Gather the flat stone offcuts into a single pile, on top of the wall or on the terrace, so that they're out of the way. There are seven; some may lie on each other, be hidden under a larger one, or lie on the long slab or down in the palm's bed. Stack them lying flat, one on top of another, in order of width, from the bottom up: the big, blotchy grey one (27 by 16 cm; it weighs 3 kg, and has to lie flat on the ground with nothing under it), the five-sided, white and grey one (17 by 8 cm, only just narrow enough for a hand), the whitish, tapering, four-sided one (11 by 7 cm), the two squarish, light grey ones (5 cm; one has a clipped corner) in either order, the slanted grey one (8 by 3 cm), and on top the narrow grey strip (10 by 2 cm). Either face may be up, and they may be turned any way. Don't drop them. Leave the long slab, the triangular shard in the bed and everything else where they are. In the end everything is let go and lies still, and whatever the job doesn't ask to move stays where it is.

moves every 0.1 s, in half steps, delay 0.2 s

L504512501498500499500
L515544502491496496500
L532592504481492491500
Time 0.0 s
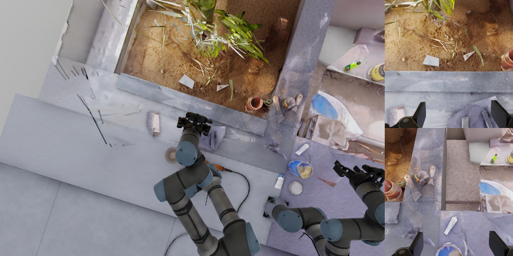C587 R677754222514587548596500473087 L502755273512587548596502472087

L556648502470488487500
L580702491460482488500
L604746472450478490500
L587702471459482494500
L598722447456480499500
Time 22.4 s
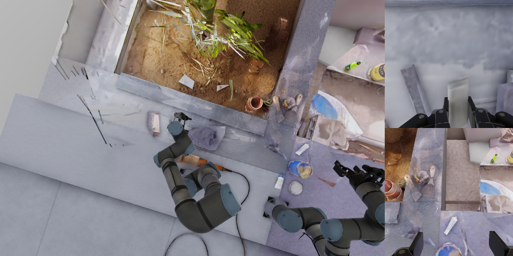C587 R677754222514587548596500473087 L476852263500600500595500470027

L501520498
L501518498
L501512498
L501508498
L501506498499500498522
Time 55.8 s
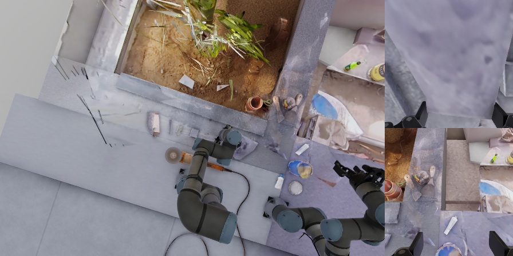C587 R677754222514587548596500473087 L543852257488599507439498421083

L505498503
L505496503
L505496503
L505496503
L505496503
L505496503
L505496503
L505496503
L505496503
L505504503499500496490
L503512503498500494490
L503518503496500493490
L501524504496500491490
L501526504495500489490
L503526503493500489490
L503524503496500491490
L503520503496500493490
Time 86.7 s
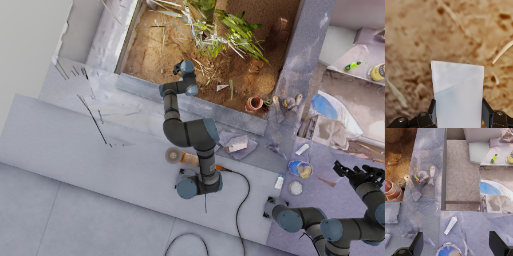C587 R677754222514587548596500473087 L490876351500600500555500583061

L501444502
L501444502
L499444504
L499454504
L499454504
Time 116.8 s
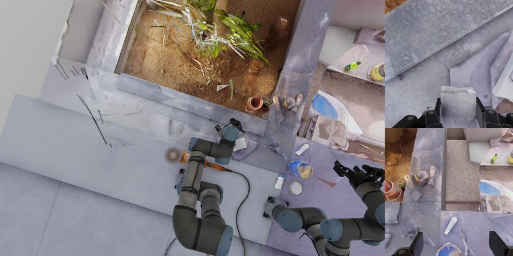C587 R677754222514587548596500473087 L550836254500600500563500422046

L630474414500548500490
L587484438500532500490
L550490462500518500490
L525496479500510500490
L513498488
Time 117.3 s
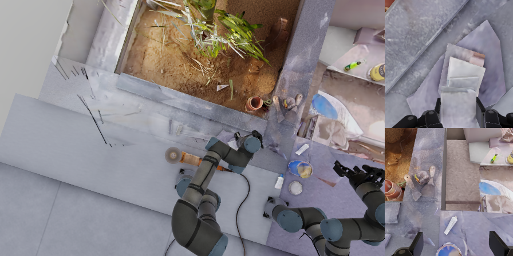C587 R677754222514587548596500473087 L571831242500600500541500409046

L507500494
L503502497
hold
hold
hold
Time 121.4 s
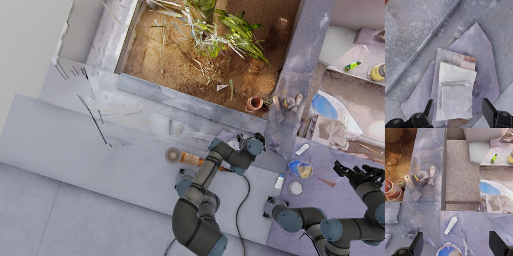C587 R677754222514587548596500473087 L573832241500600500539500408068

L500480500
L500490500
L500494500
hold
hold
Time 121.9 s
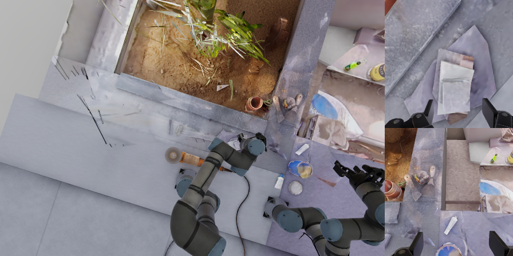C587 R677754222514587548596500473087 L573827241500600500539500408068

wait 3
L493502506500498500500
L477506521500492500500
L450512544500484500500
L416520572498476501500
L379526596500466500500
L340534613500458500500
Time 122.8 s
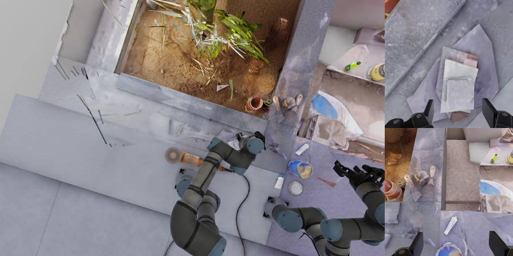C587 R677754222514587548596500473087 L570827243500600500542500409068

L306538618500450500500
L274542614500444500500
L317534584500456500500
L302536571500454500500
L287538556500450500500
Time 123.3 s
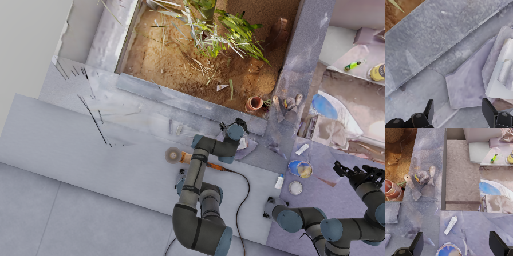C587 R677754222514587548596500473087 L543833261500600500563500422068

L263542544500444500500
L249544527500440500500
L247544507500440500500
L261542489500442500500
L286540472500446500500
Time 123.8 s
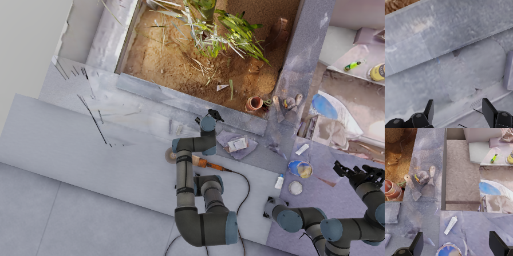C587 R677754222514587548596500473087 L509838269500600500582500443068

L317534464500454500500
L353528462500462500500
L394520468500472500500
L432514479500482500500
L462508487500490500500
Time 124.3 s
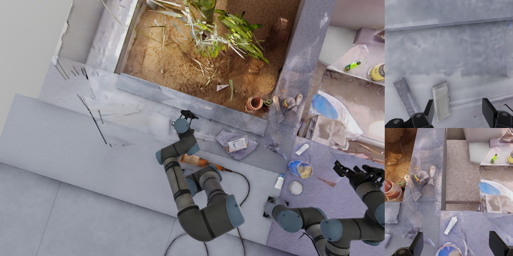C587 R677754222514587548596500473087 L480844265500600500594500465068

L481506492
L491504496
L495502497
hold
hold
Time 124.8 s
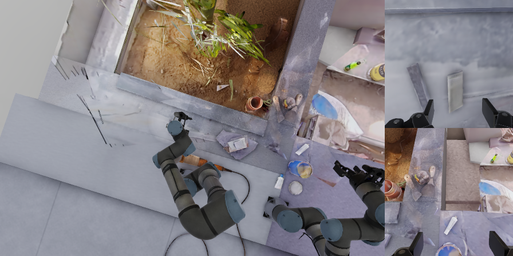C587 R677754222514587548596500473087 L476844263500600500595500469068

hold
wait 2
L502506499500500500494
L500510500500500500494
L500520500500500500481
L500530500500500500481
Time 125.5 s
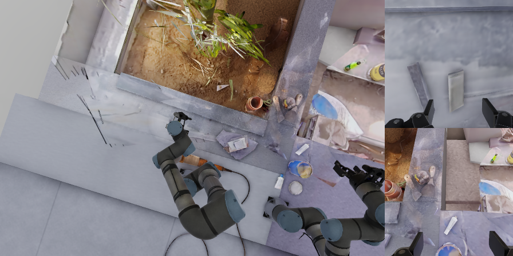C587 R677754222514587548596500473087 L475845263500600500595500469068

L500534500500500500476
L500536500500500500478
L500538500500500500486
L500540500500500500490
L500536500
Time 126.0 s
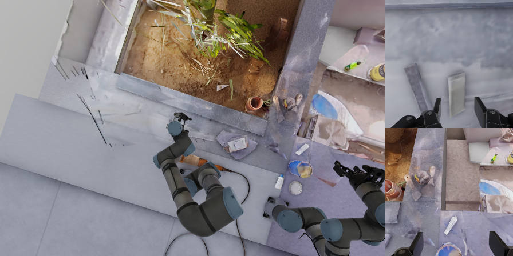C587 R677754222514587548596500473087 L475849263500600500595500469043

L500536500
L500534500
L500526500
L500524500
L500520500
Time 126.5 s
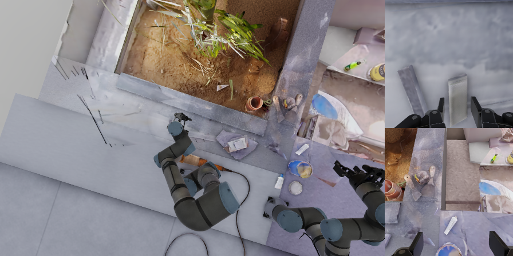C587 R677754222514587548596500473087 L475855263500600500595500469039

L500516500
L500510500
L500506500499500498460
L502504499499500498460
L502502499499500498460
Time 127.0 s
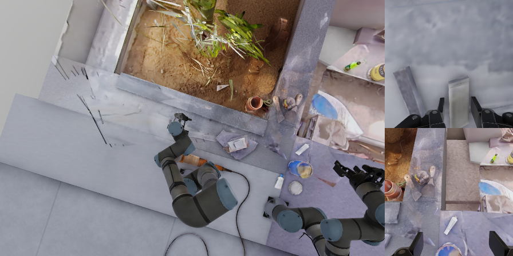C587 R677754222514587548596500473087 L475857263500600500595500469039

hold
L502502499498498501472
L502502499498498501473
L502502499498500501473
L500502500500500500473
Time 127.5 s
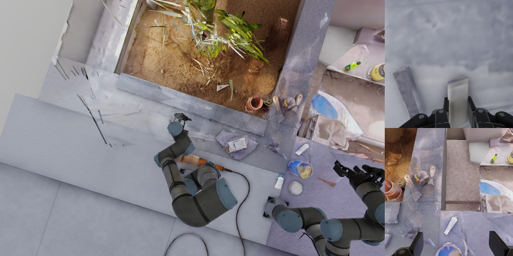C587 R677754222514587548596500473087 L475857263500600500595500469027

L502502499
L502502499
L502500499
L502500499
L502492499
L502482499
L501470498
L498460501
L498454501
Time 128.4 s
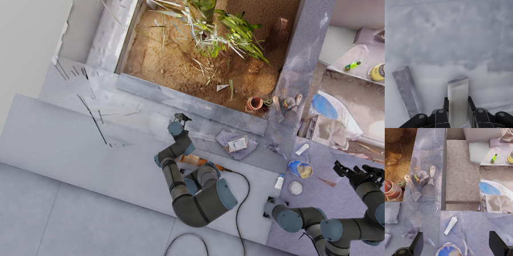C587 R677754222514587548596500473087 L476856263500600500595500469027

L498458501
L499468502
L499478502
L501488502
L501492502
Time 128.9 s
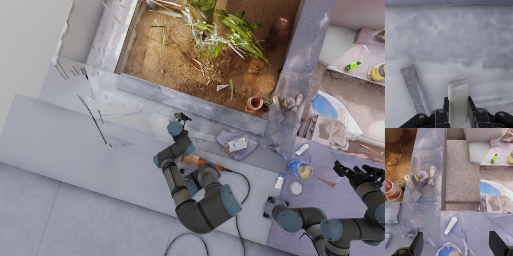C587 R677754222514587548596500473087 L476851263500600500595500469027

L501496502
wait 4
L507498502
L523494508500506500490
L552488517500514500490
L588480526500524500490
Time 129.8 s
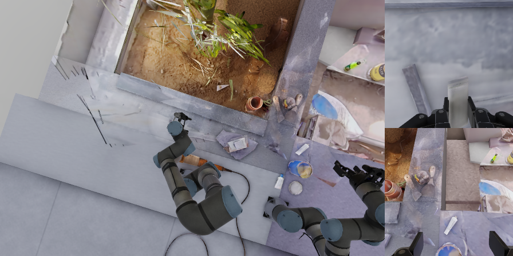C587 R677754222514587548596500473087 L476849263500600500595500469027

L626472531500534500490
L663464531500544500490
L699456524500552500490
L728450510500558500490
L750444492500564500490
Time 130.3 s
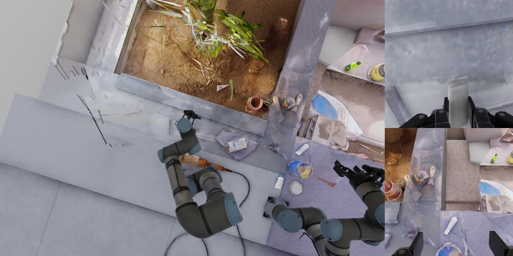C587 R677754222514587548596500473087 L490846267500600500590500457027

L697456485498550501490
L704452465498550501490
L711450444500552500490
L725446420500556500490
L731444397500560500490
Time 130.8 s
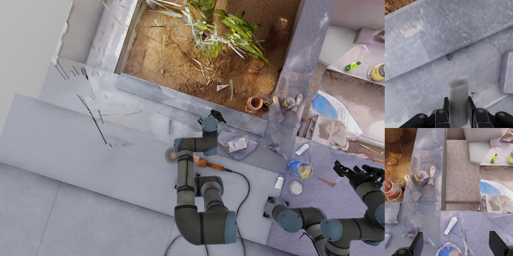C587 R677754222514587548596500473087 L526838266500600500572500431027

L678456414500546500490
L665458403500544500490
L647460399500540500490
L636462396500540500490
L617466401500534500490
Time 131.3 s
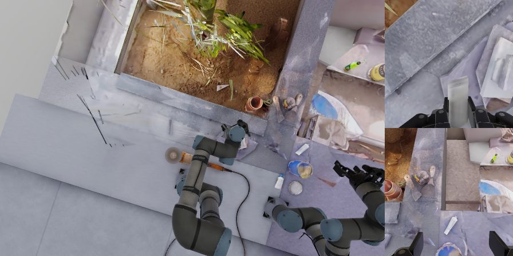C587 R677754222514587548596500473087 L554831255500600500553500415027

L587474421500526500490
L556482446500518500490
L533490468500510500490
L516494483
L508498492
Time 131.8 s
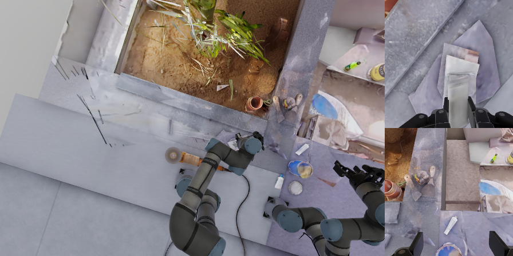C587 R677754222514587548596500473087 L570826241500600500538500408027

L503500497
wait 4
L498514501
L498524501
L498526501
L498532501
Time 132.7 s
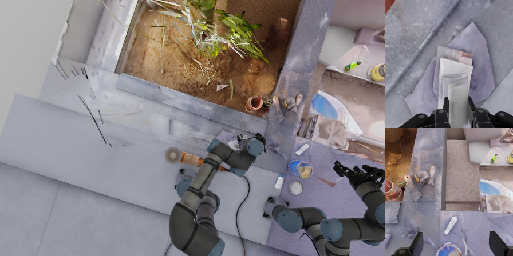C587 R677754222514587548596500473087 L571827240500600500537500407027

L498534501
L498530501
L498526501
L498520501
L498518501
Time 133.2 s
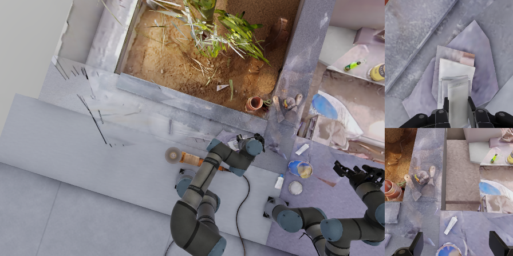C587 R677754222514587548596500473087 L571831240500600500537500407027

L500512500
L500508500
L500506500500500500522
L500504500500500500522
L498502501500500500522
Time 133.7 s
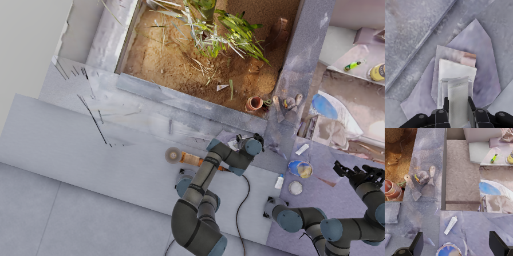C587 R677754222514587548596500473087 L571833240500600500537500407027

L498502501500500500522
L498500501500500500519
hold
hold
hold
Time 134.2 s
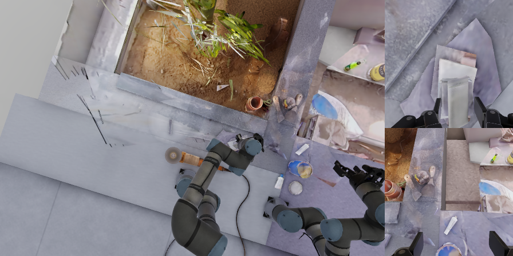C587 R677754222514587548596500473087 L571833240500600500537500407049

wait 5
L502488499
L502476499
L502472499
L502464499
L502460499
L500456500
L500460500
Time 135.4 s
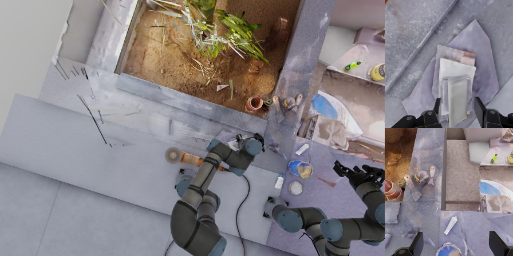C587 R677754222514587548596500473087 L571830240500600500537500407049

L500470500
L500480500
L500490500
L500494500
hold
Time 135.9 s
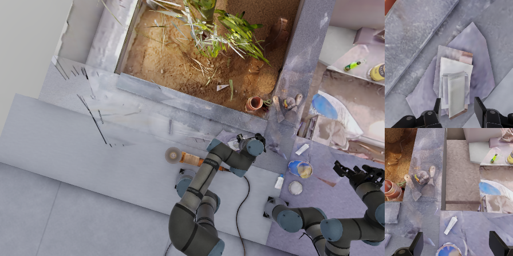C587 R677754222514587548596500473087 L571825240500600500537500407049

hold
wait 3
L496504507
L481508524500492500500
L456514551500482500500
L423522578498470501500
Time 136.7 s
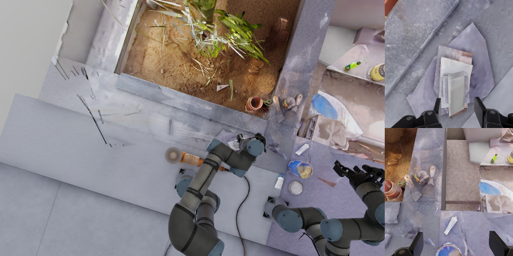C587 R677754222514587548596500473087 L571824241500600500537500407049

L387528606498458501500
L349536627498448501500
L313542636500438500500
L278546637500430500500
L319536604500444500500
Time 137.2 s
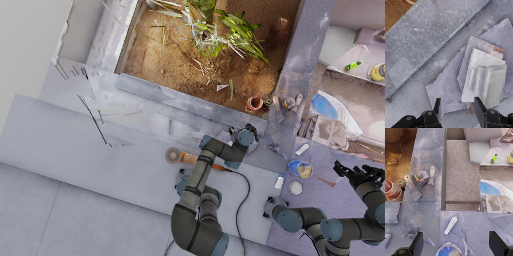C587 R677754222514587548596500473087 L558827253500600500552500415049

L297538593500440500500
L276542578500436500500
L245546568500428500500
L293538546500442500500
L280538529498440501500
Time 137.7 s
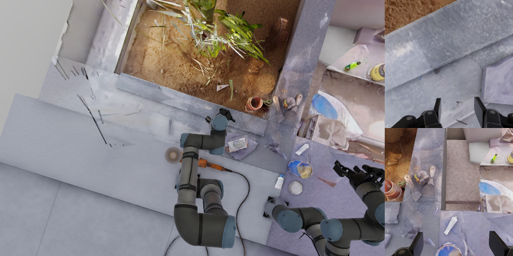C587 R677754222514587548596500473087 L528833270500600500577500436049

L275538510498438501500
L263540495498434501500
L260542477500432500500
L275540462500436500500
L304534455500442500500
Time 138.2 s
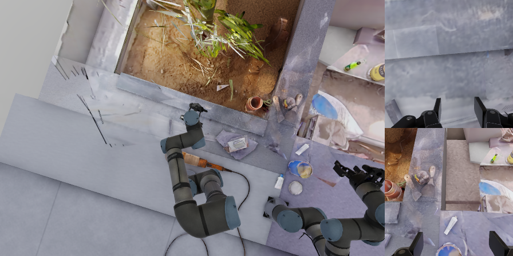C587 R677754222514587548596500473087 L489840275500600500595500469049

L341528453500452500500
L385520462500466500500
L427514474500478500500
L459508484500488500500
L479506491500494500500
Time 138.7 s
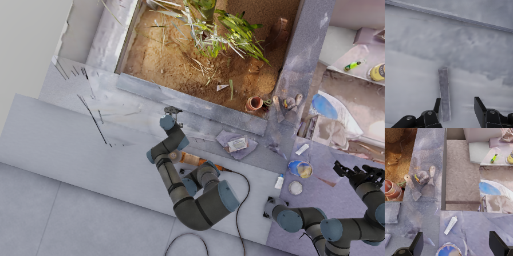C587 R677754222514587548596500473087 L464844269500600500600500494049

L490504494
L497502497
hold
hold
hold
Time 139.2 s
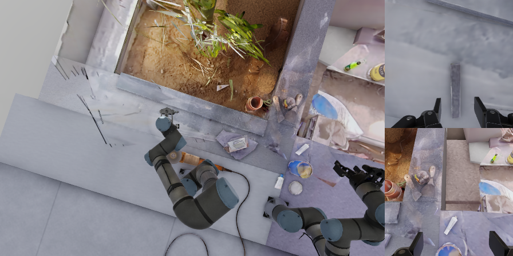C587 R677754222514587548596500473087 L461845268500600500600500497049

hold
L500512500500500500494
L500524500500500500494
L498536501500502500494
L498532501
L498536501
L500536500
L500538500
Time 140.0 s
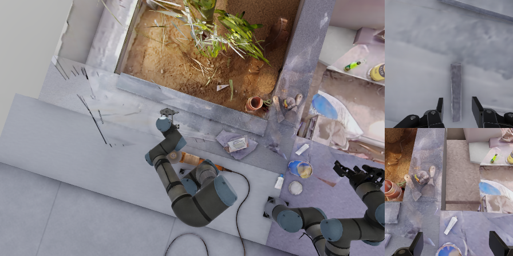C587 R677754222514587548596500473087 L461848268500600500600500497043

L500538500
L500538500
L500534500
L500530500
L500526500
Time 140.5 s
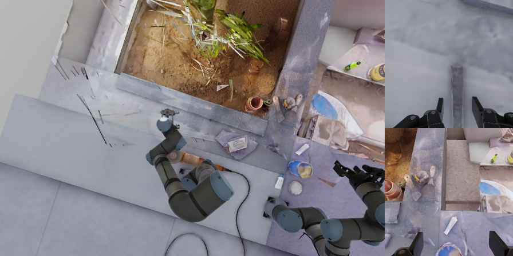C587 R677754222514587548596500473087 L461853268500600500600500496043

L500518500
L500512500
L500506500500500500460
L500504500500500500460
L500502500500500500460
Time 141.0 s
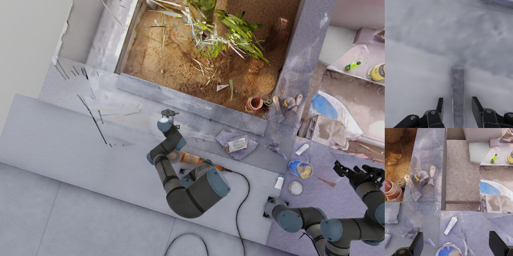C587 R677754222514587548596500473087 L461857268500600500600500496043

hold
L500500500500500500468
L500498500500500500483
L500498500500500500483
L500498500500500500483
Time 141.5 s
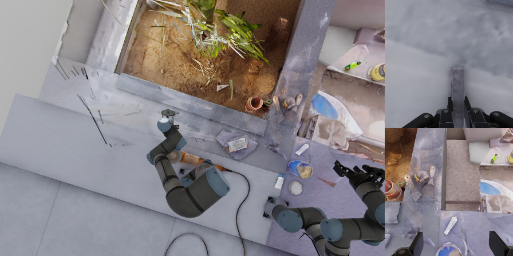C587 R677754222514587548596500473087 L461857268500600500600500496017

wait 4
L499490502
L499482502
L499470502
L500462500
L500456500
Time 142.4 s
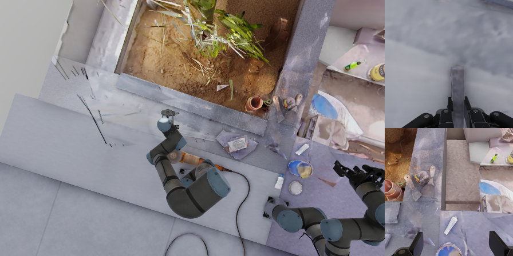C587 R677754222514587548596500473087 L461856268500600500600500496017

L500460500
L500472500
L500482500
L500490500
L500496500
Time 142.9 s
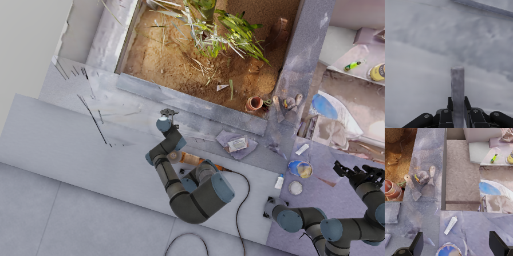C587 R677754222514587548596500473087 L461850268500600500600500496017

hold
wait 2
L507498502500502500490
L526494512500508500490
L558488522500518500490
L598478534500530500490
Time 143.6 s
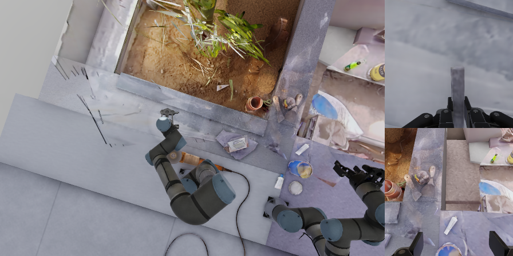C587 R677754222514587548596500473087 L461850268500600500600500496017

L640470544500540500490
L682460545500552500490
L719452537500562500490
L751444525500570500490
L701456511500556500490
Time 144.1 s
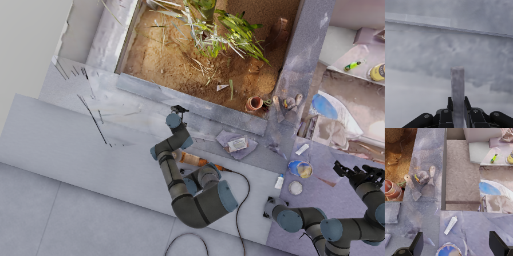C587 R677754222514587548596500473087 L480845274500600500597500476017

L719452492500560500490
L734448471500564500490
L761440445500570500490
L710452449500556500490
L714448425500560500490
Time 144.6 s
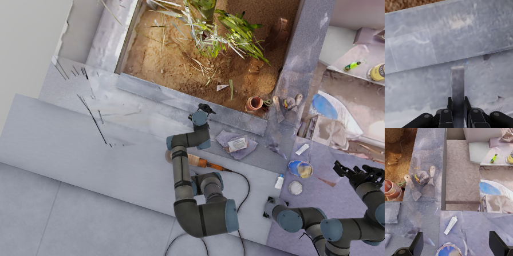C587 R677754222514587548596500473087 L511839275500600500586500449017

L712446402500562500490
L719442380500566500490
L672454399500552500490
L660456387500550500490
L643458384500548500490
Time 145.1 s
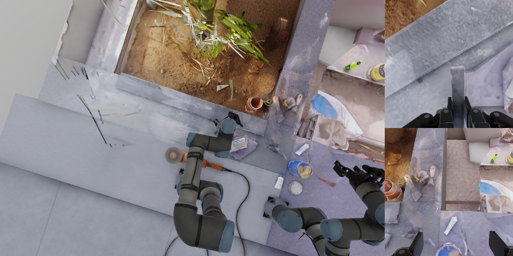C587 R677754222514587548596500473087 L548830261500600500562500422017

L632460380500546500490
L613464387500542500490
L584472410500532500490
L554480438500520500490
L532488463500512500490
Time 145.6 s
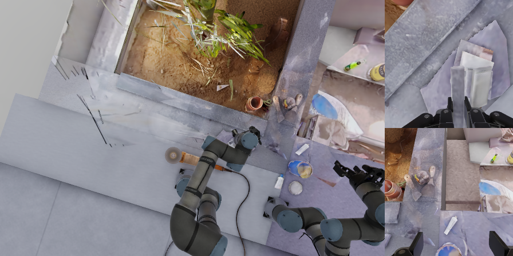C587 R677754222514587548596500473087 L566824246500600500544500410017

L516494481
L508498492
L503500497
L501500498
hold
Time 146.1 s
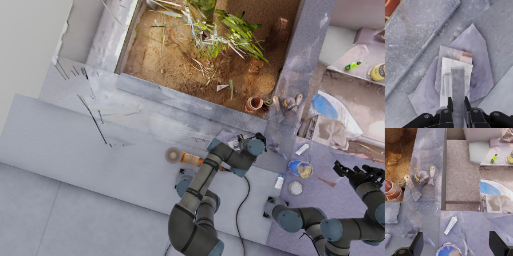C587 R677754222514587548596500473087 L571822241500600500538500407017

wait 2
L500512500
L500524500
L500526500
L500532500
L500534500
L500526500
L500522500
